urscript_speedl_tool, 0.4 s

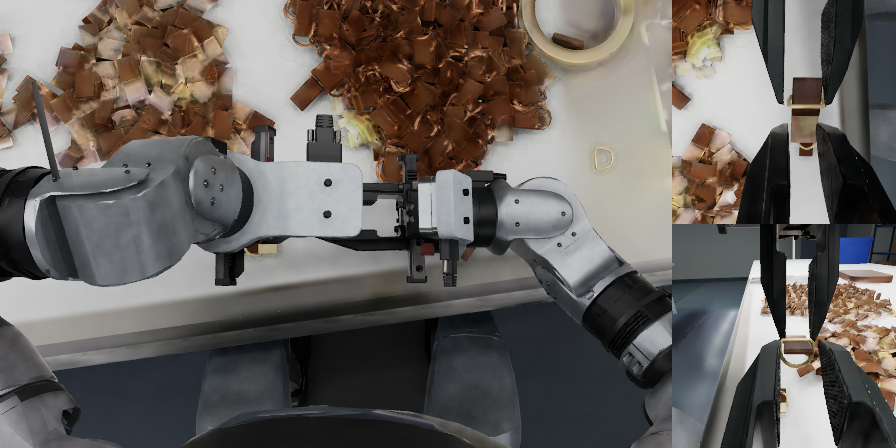R -30 616 53, -99 -11 0, 0 2 100, 20. L -55 610 53, 30 95 -1, 0 -1 -100, 14. Camera 715, -3 100 8, 100 3 0

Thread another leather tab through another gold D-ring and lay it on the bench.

speedl(in_tool([0.000, 0.000, 0.003, 0.00, 0.00, 0.00]), a=5) # right
rq_move(255) # right
speedl(in_tool([0.001, 0.000, 0.000, 0.00, 0.00, 0.00]), a=5) # left
rq_move(255) # left
